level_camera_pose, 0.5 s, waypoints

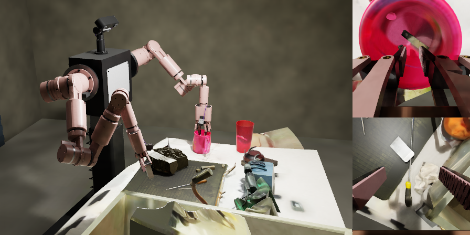R -108 711 1299, 29 96 -7, 34 -17 -93, 81. L 145 819 1913, 0 100 1, -95 -1 31, 22. Camera 885, 0 34 94, 100 0 0
R473678575529596493534483407081 L536705728500600501405499531022

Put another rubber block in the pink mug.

L536683716497599487404501530022
